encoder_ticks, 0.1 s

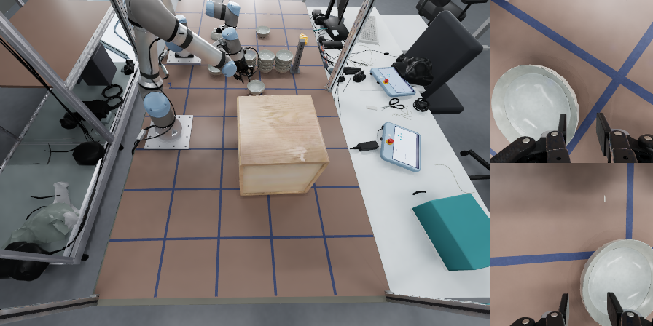R joints 117 -74 120 -151 -99 -63, 452 -32 89, 30 0 -96, 96 1 30, 40. L joints -91 -87 -133 -64 82 -121, 304 197 81, -25 -13 -96, 82 50 -28, 32. Camera 415 -1128 997, 2 48 -88, 100 -1 2
3383,1204,3412,326,926,1326,40,1014,1059,530,1323,2984,674,32

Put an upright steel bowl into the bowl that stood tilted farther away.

3383,1204,3412,326,926,1326,40,1127,1103,569,1292,3023,811,40
